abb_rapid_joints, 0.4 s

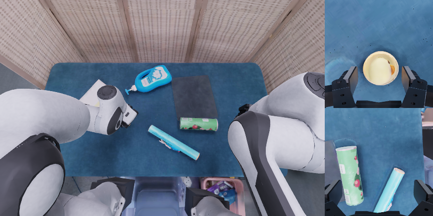R joints -1 -41 -1 -154 0 112 45, 324 -256 316, -1 1 -100, -100 2 1, 85. L joints -3 7 1 -157 2 163 67, 384 232 47, -3 1 -100, -89 45 3, 53. Camera 161 -2 875, 36 5 -93, 13 -99 0
T_ROB_R: MoveAbsJ [-0.6,-41.3,-0.8,-153.7,0.1,111.6,45.0], vmax, fine, tool0;
T_ROB_R: g_MoveTo 85.0;
T_ROB_L: MoveAbsJ [-3.3,7.1,0.6,-157.3,2.2,162.9,66.9], vmax, fine, tool0;
T_ROB_L: g_MoveTo 52.8;

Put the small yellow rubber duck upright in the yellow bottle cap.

T_ROB_L: MoveAbsJ [-3.5,-6.4,0.5,-158.0,1.8,150.0,67.7], vmax, fine, tool0;
T_ROB_L: g_MoveTo 84.8;
